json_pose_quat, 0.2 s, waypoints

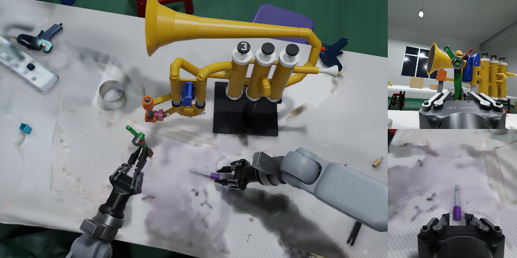R 411 48 18, 2 68 -73, 100 -4 -1, 31. L 385 261 203, 93 -24 27, -27 -96 9, 16. Camera 95 58 1046, 41 9 -91, 21 -98 0
{"right": {"position": [0.411, 0.048, 0.018], "rotation": [0.257, -0.674, -0.642, -0.259], "gripper": 0.031}, "left": {"position": [0.385, 0.261, 0.203], "rotation": [0.139, 0.601, -0.046, 0.786], "gripper": 0.016}}

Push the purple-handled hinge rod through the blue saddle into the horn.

{"right": {"position": [0.411, 0.048, 0.016], "gripper": 0.000}, "left": {"gripper": 0.000}}
